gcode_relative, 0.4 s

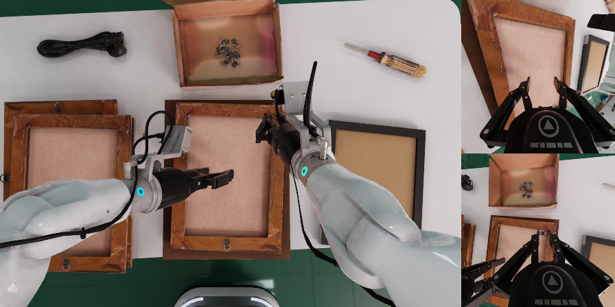R 576 -105 101, 46 14 -88, 10 -99 -11, 23. L 460 12 50, 15 -50 -85, -9 -87 49, 60. Camera 447 -6 856, 7 -1 -100, 0 -100 1

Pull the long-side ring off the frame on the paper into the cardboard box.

T1 G91 G1 X95.6 Y21.6 Z-0.4 A4.6 B-16.3 C3.2 S0.0
T2 G91 G1 X0.0 Y0.0 Z0.2 A0.0 B0.0 C0.0 S59.8
